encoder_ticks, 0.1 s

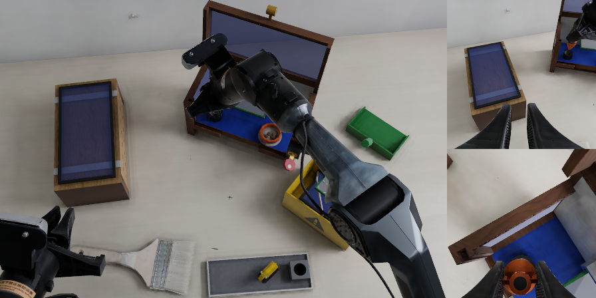R joints 29 140 -132 1 58 -2, 528 -16 131, 43 25 -86, 50 -87 0, 26. L joints -14 45 -35 -3 25 4, 258 226 281, 85 -24 -47, -29 -96 -2, 14. Camera 4 33 950, 44 -6 -89, -13 -99 0
2373,3639,548,2064,2713,2023,26,1891,2562,1647,2013,2333,2094,14

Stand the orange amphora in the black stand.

2375,3644,571,2061,2688,2019,21,1891,2562,1647,2013,2333,2094,13
